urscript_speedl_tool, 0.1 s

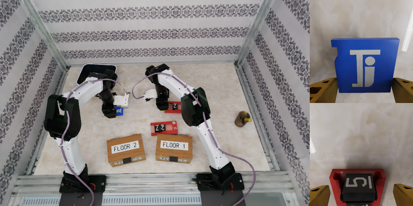R 27 850 573, 12 99 0, 3 -1 100, 65. L -242 829 515, 5 100 -1, 8 -1 -100, 56. Camera 893, -2 83 56, 100 3 0

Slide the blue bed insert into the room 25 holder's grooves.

speedl(in_tool([-0.011, -0.009, 0.020, 0.05, -0.05, 0.03]), a=5) # right
rq_move(79) # right
speedl(in_tool([0.000, 0.000, 0.000, 0.00, 0.00, 0.00]), a=5) # left
rq_move(122) # left
